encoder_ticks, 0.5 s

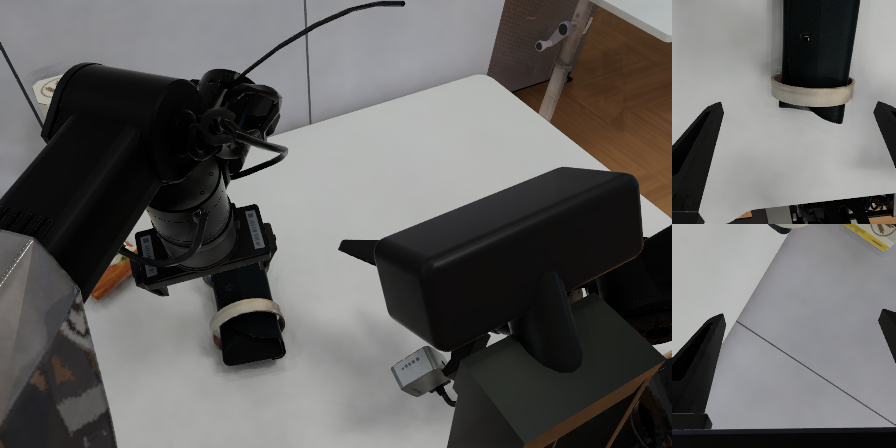R joints 60 85 -28 -32 -31 -105, 248 -82 136, 83 41 -37, 9 56 82, 96. L joints -45 123 -132 82 12 -35, 307 71 146, 30 -5 -95, -15 -99 0, 96. Camera -25 105 565, 60 -31 -74, -46 -89 0
2727,3012,1724,1680,1690,849,96,1539,3443,543,2984,2183,1648,96

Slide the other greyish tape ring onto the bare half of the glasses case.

done
